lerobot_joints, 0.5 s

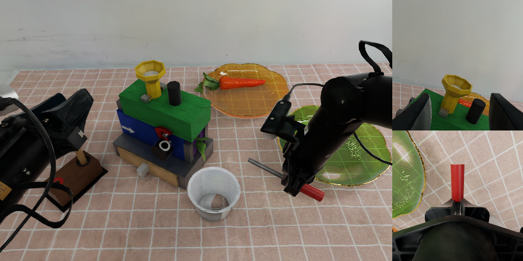R joints 21 99 -67 7 52 -41, 321 -147 79, 11 13 -99, -86 52 -3, 9. L joints -18 54 -23 -1 -29 -22, 306 192 292, 95 -32 3, -31 -88 35, 42. Camera 13 19 529, 70 1 -71, -1 -100 -3
{"right_j1.pos": 21.3, "right_j2.pos": 99.2, "right_j3.pos": -66.7, "right_j4.pos": 6.8, "right_j5.pos": 51.9, "right_j6.pos": -41.1, "right_grip.pos": 9, "left_j1.pos": -18.4, "left_j2.pos": 53.5, "left_j3.pos": -23.5, "left_j4.pos": -0.6, "left_j5.pos": -28.9, "left_j6.pos": -21.7, "left_grip.pos": 41}

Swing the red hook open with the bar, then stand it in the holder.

{"right_j1.pos": 22.7, "right_j2.pos": 100.3, "right_j3.pos": -74.0, "right_j4.pos": 12.4, "right_j5.pos": 51.2, "right_j6.pos": -25.0, "right_grip.pos": 0, "left_j1.pos": -23.1, "left_j2.pos": 72.9, "left_j3.pos": -33.4, "left_j4.pos": -0.1, "left_j5.pos": -47.0, "left_j6.pos": -31.1, "left_grip.pos": 41}
